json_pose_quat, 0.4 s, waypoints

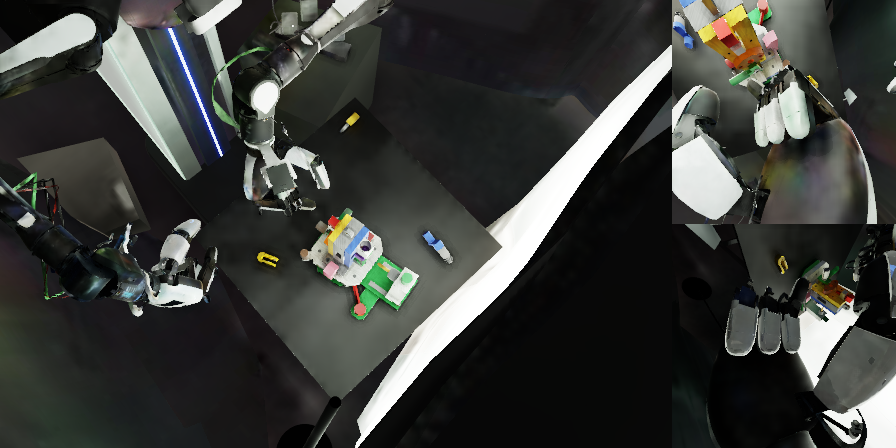R 326 -259 177, 1 99 -14, -55 12 83, 54, tips 35 114 71, 39 35 78, 22 74 5, 36 74 -9, 47 74 -25. L 409 -44 174, 55 59 -60, 7 -75 -66, 35, tips 43 -103 76, 42 -41 78, 28 -73 16, 41 -70 3, 56 -67 -11. Camera 691 -271 1244, -19 19 -96, 70 71 0
{"right": {"position": [0.326, -0.259, 0.177], "rotation": [0.192, -0.212, 0.724, 0.628], "gripper": 0.054, "thumb": [0.035, 0.114, 0.071], "index": [0.039, 0.035, 0.078], "middle": [0.022, 0.074, 0.005], "ring": [0.036, 0.074, -0.009], "little": [0.047, 0.074, -0.025]}, "left": {"position": [0.409, -0.044, 0.174], "rotation": [0.350, -0.891, 0.068, -0.279], "gripper": 0.035, "thumb": [0.043, -0.103, 0.076], "index": [0.042, -0.041, 0.078], "middle": [0.028, -0.073, 0.016], "ring": [0.041, -0.070, 0.003], "little": [0.056, -0.067, -0.011]}}

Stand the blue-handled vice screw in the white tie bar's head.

{"right": {"rotation": [0.191, -0.212, 0.723, 0.629], "gripper": 0.060, "index": [0.039, 0.036, 0.078]}, "left": {"position": [0.426, -0.016, 0.197], "rotation": [0.267, -0.953, -0.082, -0.115], "gripper": 0.041, "thumb": [0.043, -0.102, 0.076]}}
